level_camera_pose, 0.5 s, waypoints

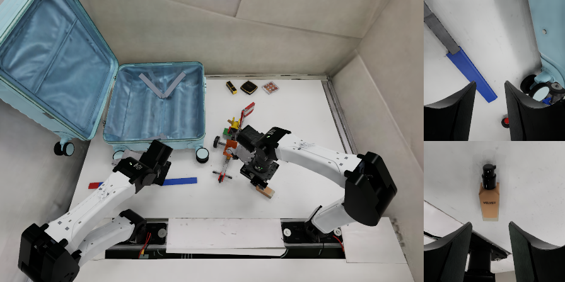R 184 774 281, -3 100 -3, 59 4 80, 49. L -184 761 319, -16 86 49, 38 -41 83, 38. Camera 850, -1 86 51, 100 1 0
R546693320497600497559504580049 L454690330484586549538459583038

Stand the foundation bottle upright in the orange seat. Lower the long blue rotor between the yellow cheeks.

R547694319508600495560499580050 L446692327469593519512484598038
